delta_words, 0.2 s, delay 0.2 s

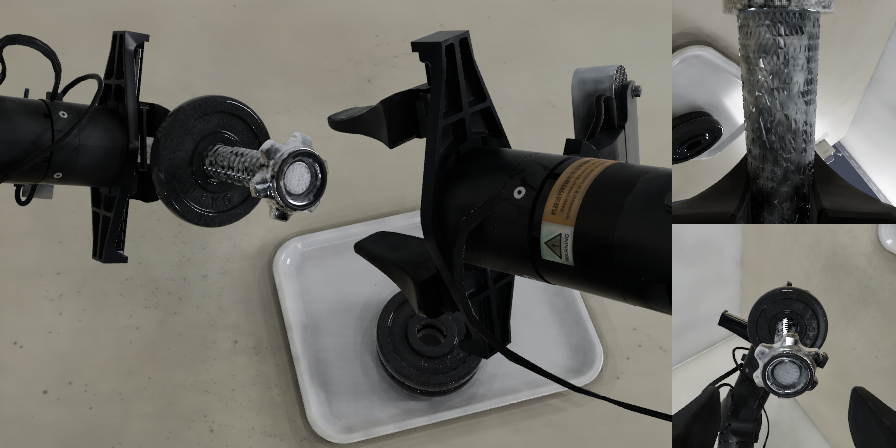R 20 400 247, -64 58 51, 19 76 -62, 69. L -103 547 364, 76 57 29, 12 -57 81, 21. Camera 707, 0 87 49, 100 0 0

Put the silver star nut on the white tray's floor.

R left 37 down 30 away 23 tipaway 5 ccw 4 tipright 5 close 4 L close 21
